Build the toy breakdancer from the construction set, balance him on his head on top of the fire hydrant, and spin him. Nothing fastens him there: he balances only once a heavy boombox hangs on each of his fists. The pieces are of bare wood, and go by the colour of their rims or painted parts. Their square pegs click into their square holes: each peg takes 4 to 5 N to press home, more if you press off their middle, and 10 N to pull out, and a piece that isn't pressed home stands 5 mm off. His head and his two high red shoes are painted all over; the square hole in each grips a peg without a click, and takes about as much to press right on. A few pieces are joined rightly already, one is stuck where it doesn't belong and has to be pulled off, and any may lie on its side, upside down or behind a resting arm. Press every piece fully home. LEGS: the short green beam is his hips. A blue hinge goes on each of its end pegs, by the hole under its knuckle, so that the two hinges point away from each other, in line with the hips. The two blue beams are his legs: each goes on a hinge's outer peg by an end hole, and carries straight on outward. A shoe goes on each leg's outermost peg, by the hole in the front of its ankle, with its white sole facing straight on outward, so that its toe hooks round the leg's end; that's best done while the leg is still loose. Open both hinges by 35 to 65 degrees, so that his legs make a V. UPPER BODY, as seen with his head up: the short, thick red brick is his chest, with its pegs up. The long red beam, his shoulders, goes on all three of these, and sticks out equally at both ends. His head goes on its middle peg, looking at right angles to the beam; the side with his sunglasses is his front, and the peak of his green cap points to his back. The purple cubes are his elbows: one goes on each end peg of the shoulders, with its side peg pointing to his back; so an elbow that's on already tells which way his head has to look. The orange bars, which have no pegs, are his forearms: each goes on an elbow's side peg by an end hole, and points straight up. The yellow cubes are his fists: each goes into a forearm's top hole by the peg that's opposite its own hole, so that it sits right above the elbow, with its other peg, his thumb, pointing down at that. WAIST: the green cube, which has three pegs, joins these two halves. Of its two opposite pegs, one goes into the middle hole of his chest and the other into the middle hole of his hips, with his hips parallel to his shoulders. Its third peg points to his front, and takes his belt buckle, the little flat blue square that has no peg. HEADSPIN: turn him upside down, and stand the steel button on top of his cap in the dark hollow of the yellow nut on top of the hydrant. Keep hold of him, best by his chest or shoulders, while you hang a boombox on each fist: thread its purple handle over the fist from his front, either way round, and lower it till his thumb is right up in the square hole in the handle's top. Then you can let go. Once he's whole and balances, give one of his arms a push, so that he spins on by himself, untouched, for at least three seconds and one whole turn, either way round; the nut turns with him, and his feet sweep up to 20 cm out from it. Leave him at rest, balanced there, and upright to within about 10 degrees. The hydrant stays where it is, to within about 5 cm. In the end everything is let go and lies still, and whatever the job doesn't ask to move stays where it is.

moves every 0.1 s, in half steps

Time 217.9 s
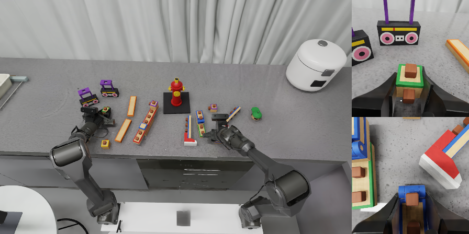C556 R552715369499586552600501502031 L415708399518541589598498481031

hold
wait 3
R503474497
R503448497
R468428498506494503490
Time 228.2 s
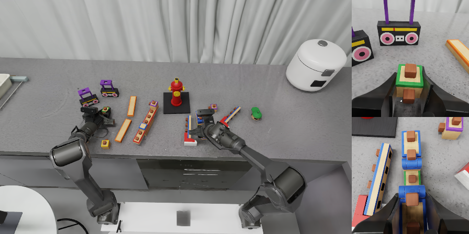C556 R535704369492583555599503511031 L415708399518541590598498481031

R501486496
R501486496
R501488496
R500488497
R500490497
R500492497
R500492497
R500492497
R500492497
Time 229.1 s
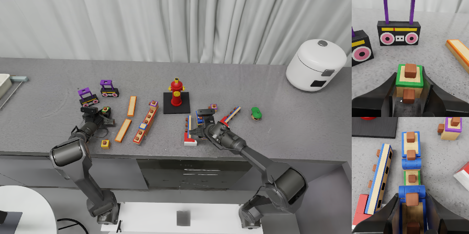C556 R535703369491583555599503511031 L415708399518541590598498481031

R499494499
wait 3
R500506500
R499512501
R500514503
R500518503
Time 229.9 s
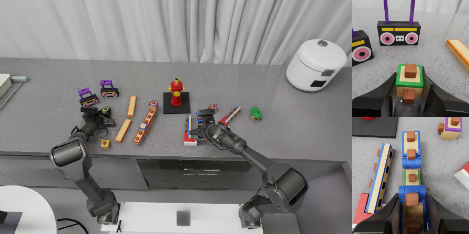C556 R535704368491583555599504511031 L415708399518541590598498481031

R500522503499500499490
R501522504
R501522504
R501520504
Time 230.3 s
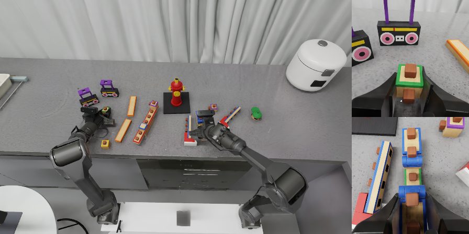C556 R535705368491583555599504511031 L415708399518541590598498481031

R501516504
R501514504
R501512504
R501512504
R501512504
R501512504
R501512504
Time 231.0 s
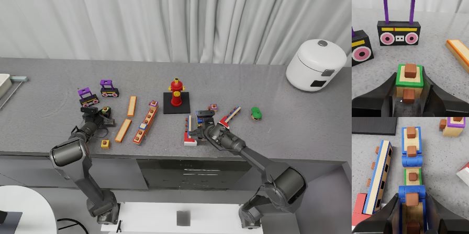C556 R535706368491583555599504511031 L415708399518541590598498481031

R501510504
R503506503
hold
hold
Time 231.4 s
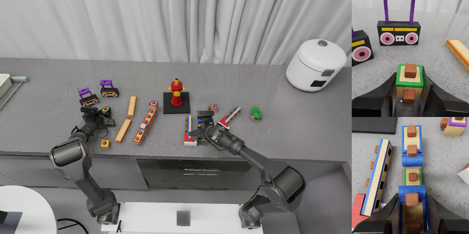C556 R535707369491583555599503511031 L415708399518541590598498481031

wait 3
R503506503499502499490
R501510501
R501512501497500497490
R500510500
R500508500
R500508500
R500508500
R500508500
R500506500
R500506500
R500506500
R500506500
R500506500
R500506500
R501504496
R502502493
R503504494
R506504494
R506504494
R506504497
R507504499
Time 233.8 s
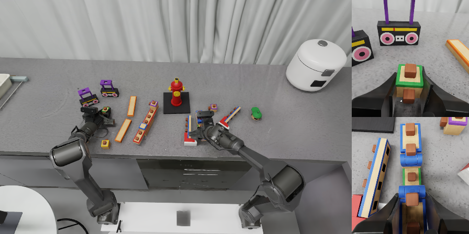C556 R535708369492584554599503511031 L415708399518541590598498481031

R506504500
R506504500
R503504500
R503504500
R500504500
R500504500
R497504500
R497506497
R496506496
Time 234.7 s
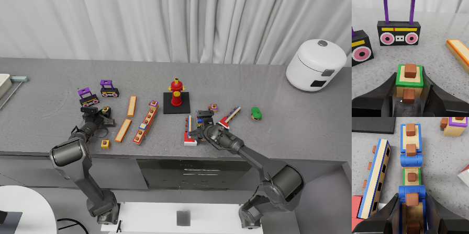C556 R535708369492583555599502511031 L415708399518541590598498481031

R496506493
R497506491
R499506490
R499506487496500499490
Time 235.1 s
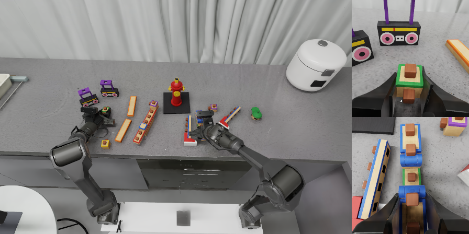C556 R535708369492583555599502511031 L415708399518541590598498481031

R502506487
R504506487
R504506487
R506506489
R509506489
R509506492
R510506493
R509506494
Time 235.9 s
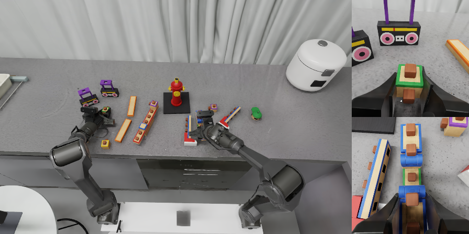C556 R535708369492583555599502512031 L415708399518541590598498481031

R509506497
R507506499
R504506499
R503506500
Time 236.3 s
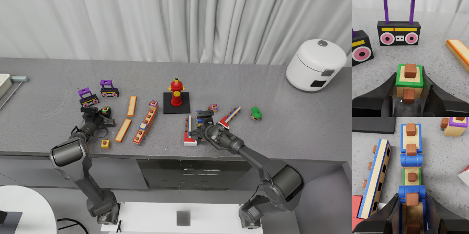C556 R535708370491583554599502512031 L415708399518541590598498481031

R501508499
R499506499
R499506496
R497506494
R500508492
R506510489
R506510489
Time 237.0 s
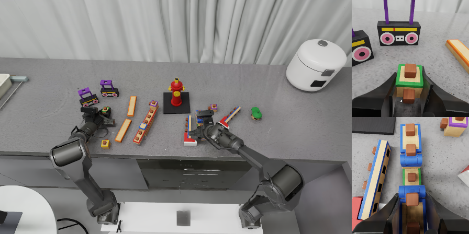C556 R535708370492583555599503511031 L415708399518541590598498481031

R503510489
R504510490
R504510490
R504510490
R504510490
R504510490
R503510489
R504510490
R504510490
R503496492499502501490
R502482493503502503490
R500476492
R502470490503500503490
R502466490
R497462491
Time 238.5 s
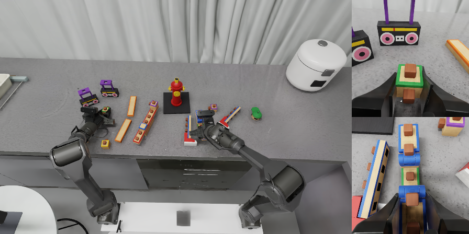C556 R536707369492583554599502510031 L415708399518541590598498481031

R496466493
R494468494
R494472494
R494474494
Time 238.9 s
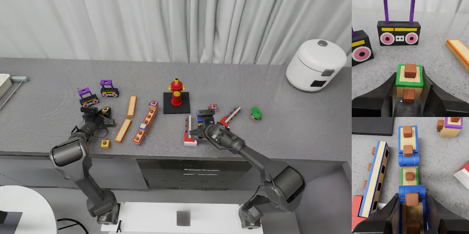C556 R536706369493584554599502510031 L415708399518541590598498481031

R494474494
R494474494504498504490
R494474494
R494474494
R494476494
R494476494
R494482494
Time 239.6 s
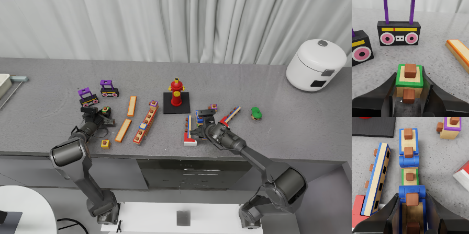C556 R536705369492583555599503511031 L415708399518541590598498481031

R496484496
R494486497
R496486496
R494484497
R494486497
R494486497
R496486496
R496486496
R494486497
R494486497
R496486496
R496486496
R494486497
R494486497
R494492497
R494498500
R493500501
R493504501500498503490
R493510501
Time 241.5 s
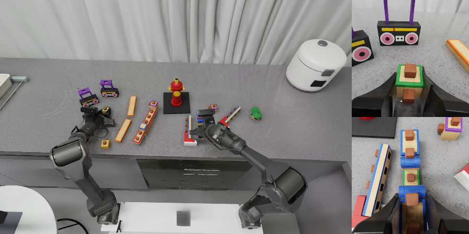C556 R535705369491583556599503511031 L415708399518541590598498481031

R493512501
R494512500
R496506501
hold
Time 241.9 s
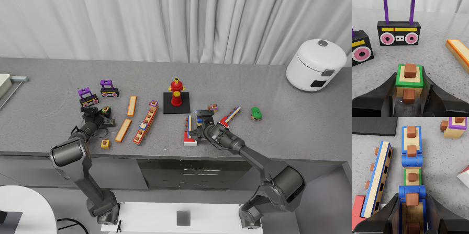C556 R535707369491583555599503512031 L415708399518541590598498481031

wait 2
R500500500499502501490
R500504500
R500506500499502499490
R500510500496502499490
R500510500
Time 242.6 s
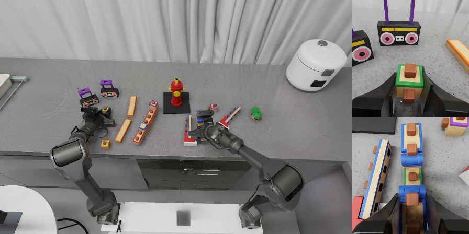C556 R535708370491584554599503511031 L415708399518541590598498481031

R500508500
R500508500
R500508500
R500508500
R500508500
R501508499
R501506499
R501506499
R501508499
R501508499
R501506499
R501506499
R501508499
R501508499
R501508499
R501508499
R501508499
R501506499
R501506499
R503504494
R504504490
R507504490
R509504492
R510504493
R510504496
R510504496
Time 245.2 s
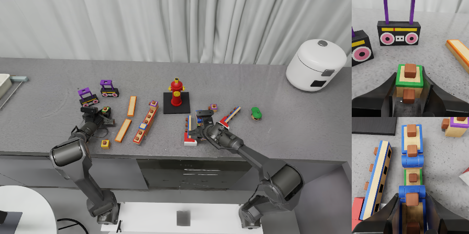C556 R534708370491583555599504511031 L415708399518541590598498481031

R510504499
R507504499
R506504500
R503504500
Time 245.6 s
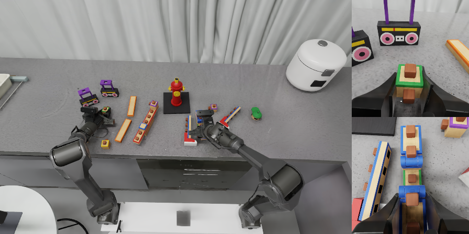C556 R535708370491583555599504511031 L415708399518541590598498481031

R500506500
R497506500
R494506497
R496506493
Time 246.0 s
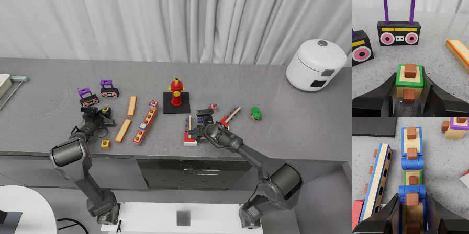C556 R534708371491583555599504511031 L415708399518541590598498481031

R496506490
R497506489
R497506486
R500506483
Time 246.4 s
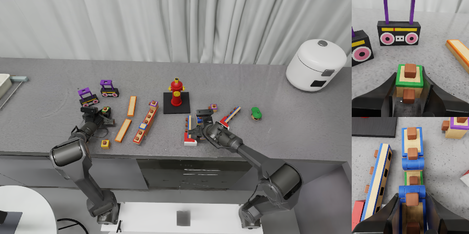C556 R534708371491583555599504510031 L415708399518541590598498481031

R502506482
R507506482
R509508480
R513508482496500496490
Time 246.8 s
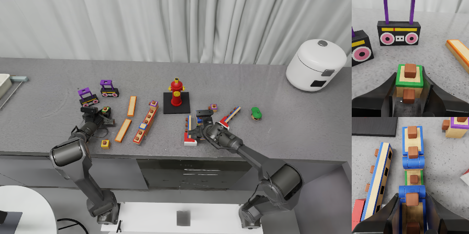C556 R534708370491583555599504511031 L415708399518541590598498481031

R514506483496500496490
R516506488496498496490
R514508489496498496490
R516508493
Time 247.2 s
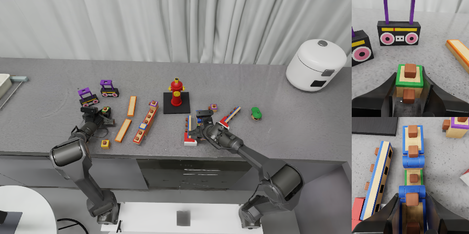C556 R534708370491583555599503512031 L415708399518541590598498481031

R516506496
R513506499
R508506500
R504506501
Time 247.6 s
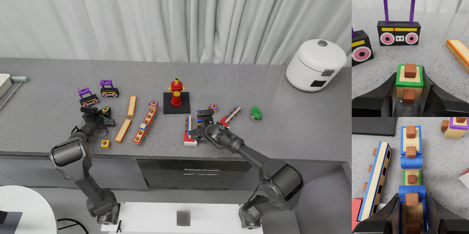C556 R535708371491583555599503512031 L415708399518541590598498481031

R501508501
R499508499
R496508496
R494508491
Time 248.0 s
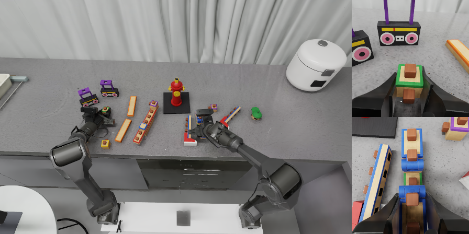C556 R534708372491583555599503512031 L415708399518541590598498481031

R493508487
R502510484494502497490
R509510483494500497490
R510510482494500497490
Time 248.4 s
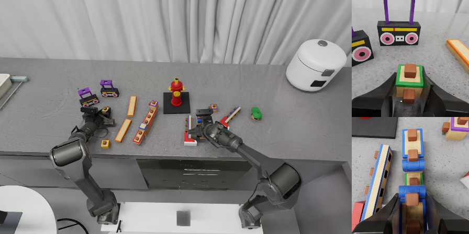C556 R534708372491583555599504511031 L415708399518541590598498481031

R509510483494500497490
R507512482494500497490
R507510482494500497490
R507510482494500497490
R507512482494500497490
R507512482494500497490
R507510482494500497490
R507510482494500497490
R507510482494500497490
R507512482494500497490
R507512482494500497490
R506510486494500497490
R504510487494500497490
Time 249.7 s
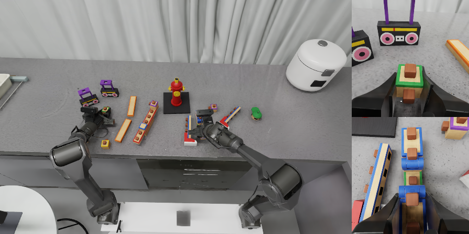C556 R534708371491583555599504511031 L415708399518541590598498481031

R504510487494500497490
R504510487494500497490
R504510487494500497490
R504496490497502500490
R503482492501502501490
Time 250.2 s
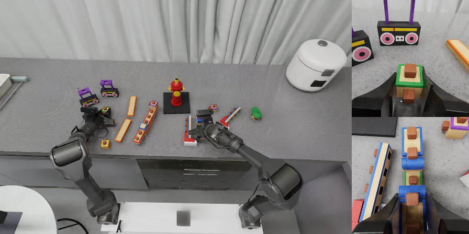C556 R534708371491583555599503511031 L415708399518541590598498481031

R503476489
R503468489
R502464493506500503490
R497460497507498504490
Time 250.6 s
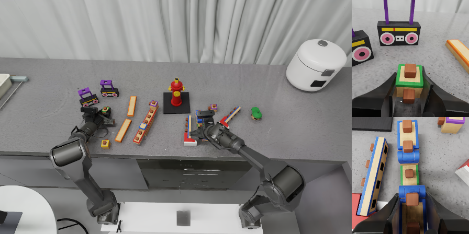C556 R536707368493585553599502510031 L415708399518541590598498481031

R496462501508498506490
R494468503507498504490
R494470506508498503490
R493472507508498503490
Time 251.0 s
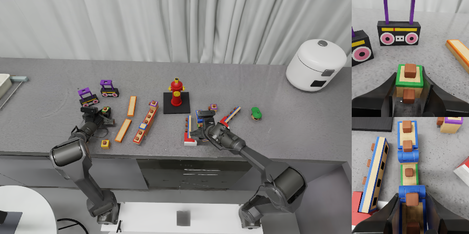C556 R536706368493585553599502510031 L415708399518541590598498481031

R493472507510498504490
R494470508510498504490
R494470508510498504490
R494472508508498503490
R494472508508498503490
R494472508508498503490
R494472508508498503490
R494472508508498503490
R494474508507500504490
R497480508506500503490
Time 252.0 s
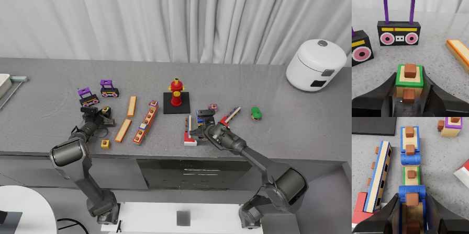C556 R535704368491583554599503511031 L415708399518541590598498481031

R499488504
R500494503
R500494503
R500494503
R499494504
R497494503
R497494503
R500494503
R500494503
R500494503
R497496503
R497496503
R499502504
R498508507
R497512508
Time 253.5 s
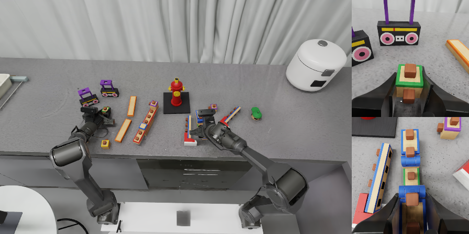C556 R535703368491583555599504511031 L415708399518541590598498481031

R494516508
R496522507499498499490
R497524506
R498524507
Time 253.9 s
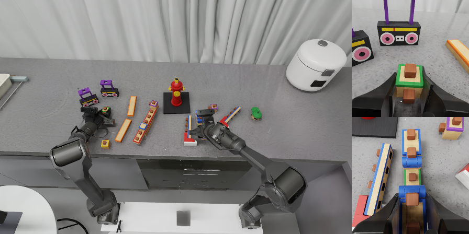C556 R535705369491583555599503511031 L415708399518541590598498481031

R500518506
R500514506
R501512504
R501512504
R501512504
R501512504
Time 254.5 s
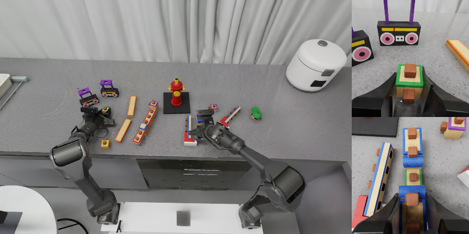C556 R534706369491583555599503512031 L415708399518541590598498481031

R501510504
R503508503
R503504503
R503504503
R503502503
R503502503
R504502501
R503502503
R503502503
R503502503
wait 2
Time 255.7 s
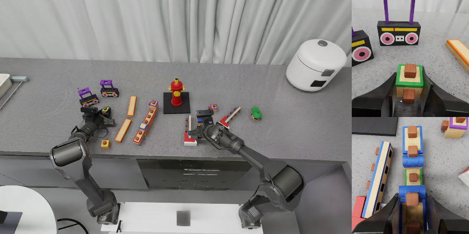C556 R534707370491583555599503512031 L415708399518541590598498481031

hold
hold
R501502499
R501504499
R501508499499500499490
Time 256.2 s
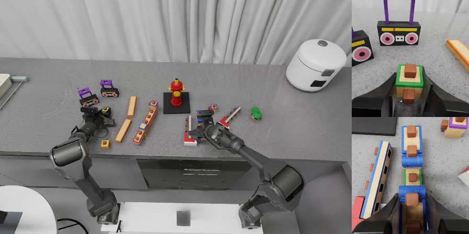C556 R535707370491583555599503512031 L415708399518541590598498481031

R501510499
R500510500497500497490
R500510500
R500508500
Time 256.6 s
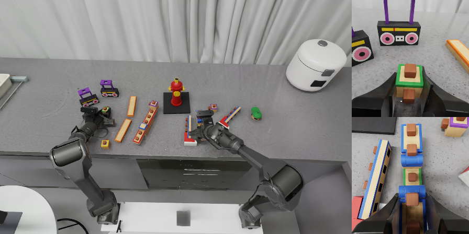C556 R535708370491583555599503512031 L415708399518541590598498481031

R500508500
R500508500
R500508500
R500508500
R500508500
R500508500
R500508500
R500508497
R503506492
R505504485
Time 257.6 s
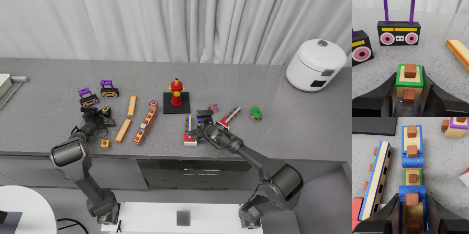C556 R535708370491583555599503512031 L415708399518541590598498481031

R506506486
R510506487
R510506490
R513506493
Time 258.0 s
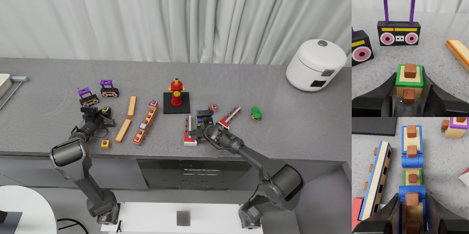C556 R535708370491583555599503512031 L415708399518541590598498481031

R513506496
R511506497
R504506499
R501506499
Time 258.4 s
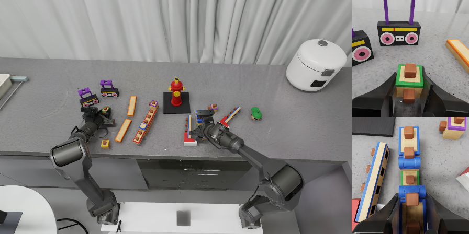C556 R536708371491583555599502512031 L415708399518541590598498481031

R497506500
R494506500
R493506496
R492508491
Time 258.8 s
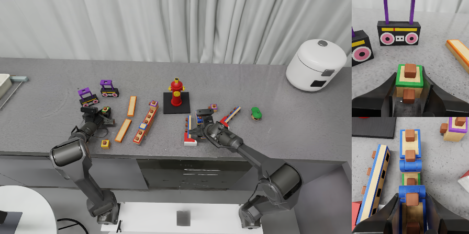C556 R535708372491583556599502512031 L415708399518541590598498481031

R490508487
R490508484
R493508481
R495508480493500498490
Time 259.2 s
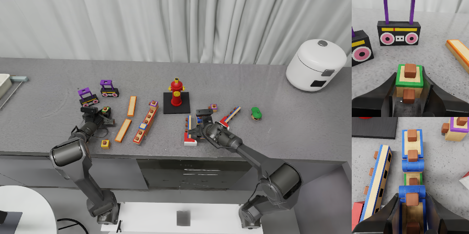C556 R534708372491583556599503511031 L415708399518541590598498481031

R500508477493500498490
R503508475494500497490
R508508473494500497490
R510508473494500497490
R515508478494500497490
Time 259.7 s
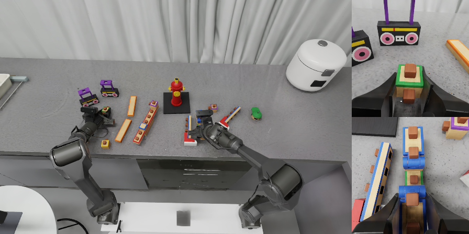C556 R534708370491583556599503512031 L415708399518541590598498481031

R517508481494500497490
R516508485494500497490
R519508490
R517508495494502500490
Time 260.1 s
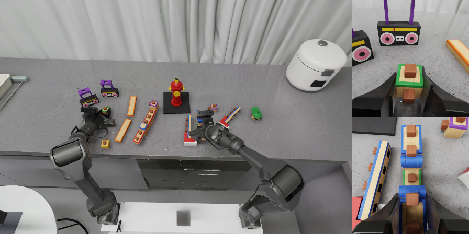C556 R535708370491583555599502512031 L415708399518541590598498481031

R514508497
R508508500
R504508501
R499508501
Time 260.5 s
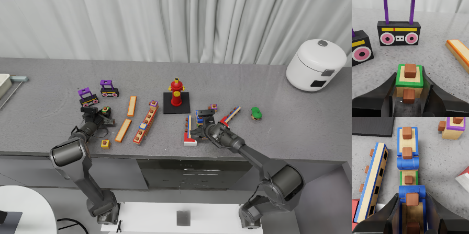C556 R536708371491583555599503512031 L415708399518541590598498481031

R493508501
R490508498
R487508493
R488510487494500497490
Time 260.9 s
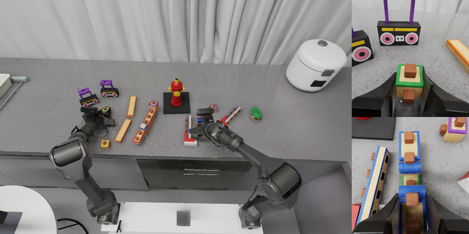C556 R535708373491583555599503511031 L415708399518541590598498481031

R489510483494500497490
R496510479494500497490
R505512479494500497490
R512512478494500497490
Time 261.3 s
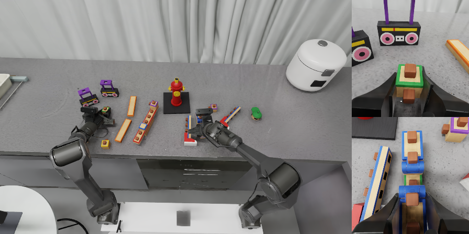C556 R534708372491583555599503512031 L415708399518541590598498481031

R510512476494500497490
R509512478494500497490
R506512480494500497490
R506512480493500496490
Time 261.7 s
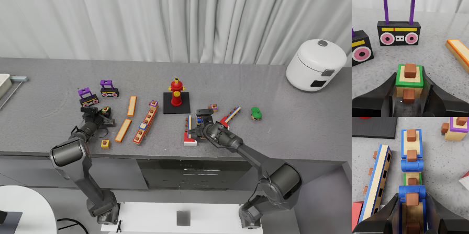C556 R534708372491583555599503512031 L415708399518541590598498481031

R506512480493500496490
R506512480494500497490
R506512480494500497490
R506512480493500496490
R505512482493500496490
R505512482494500497490
R507512482494500497490
R507512482493500496490
R505512482493500496490
R505512482494500497490
R505512482493500498490
R505512482493500496490
R505512482493500496490
R505512482493500498490
R506512480494500497490
R505512482494500497490
R505512482493500498490
R505512482493500496490
R505512482494500497490
R505512482493500498490
R505512482493500496490
R505512482494500497490
R505512482493500498490
R503500492496500499490
R500488500500500500490
R502490493
R503492486
R503492486
R503492483
